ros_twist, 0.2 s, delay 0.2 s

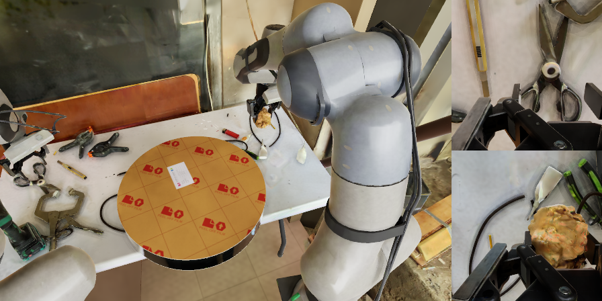R 609 -292 150, 0 3 -100, -26 97 3, 59. L 560 540 70, -1 4 -100, -74 67 4, 74. Camera -187 -10 865, 67 -12 -73, -17 -99 0

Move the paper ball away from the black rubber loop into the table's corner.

right_twist: {linear: {x: -0.117, y: -0.068, z: -0.026}, angular: {x: -0.01, y: 0.00, z: -0.19}}
right_gripper: {position: 0.019}
left_twist: {linear: {x: 0.000, y: 0.020, z: -0.008}, angular: {x: -0.08, y: 0.06, z: -0.03}}
left_gripper: {position: 0.074}
